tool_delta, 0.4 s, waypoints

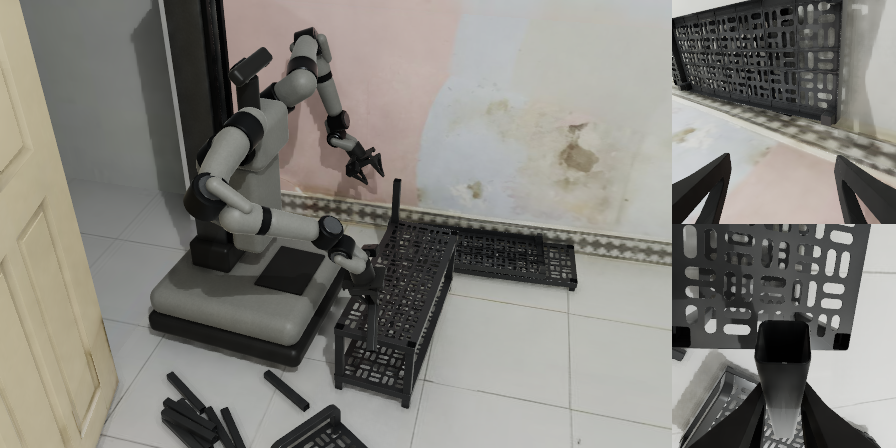R 90 1104 1276, 26 96 13, 94 -23 -24, 22. L 129 1167 1988, 56 81 -17, -78 58 24, 66. Camera 1451, 0 56 83, 100 0 0

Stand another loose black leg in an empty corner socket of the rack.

R646580525504537516487 L500500500500500500499
